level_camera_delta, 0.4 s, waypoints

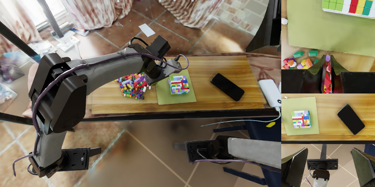R 348 240 238, -2 87 49, 100 0 4, 87. L 83 531 274, 48 87 11, 22 0 -98, 9. Camera 557, 2 93 37, 100 -3 0

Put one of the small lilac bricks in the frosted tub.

R500500500 L463409494504481496491
